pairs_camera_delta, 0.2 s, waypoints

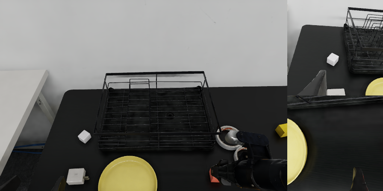R 201 196 530, -30 28 91, 95 17 26, 40. L -222 184 431, 13 -47 87, 99 -3 -16, 100. Camera 679, -4 -68 -73

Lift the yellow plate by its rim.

R: position x=-55 y=+14 z=+27 rotation rx=-8.5 ry=-1.3 rz=+1.3 grip=-9
